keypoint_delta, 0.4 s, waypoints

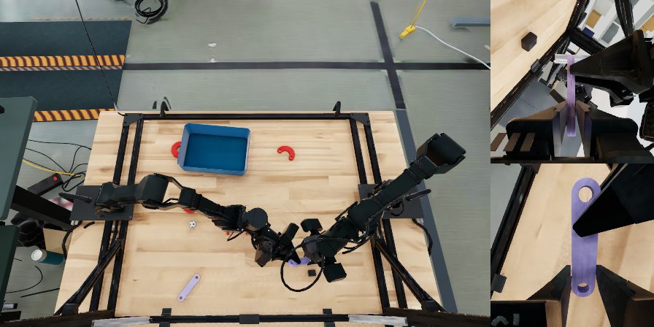R 201 941 94, -42 84 -34, -30 23 93, 21. L 159 928 87, 77 14 -62, 43 -84 34, 9. Camera 1036, 1 92 40, 100 -1 0

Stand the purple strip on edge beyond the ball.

R499501500505496488497502512 L501499501496507496504492502
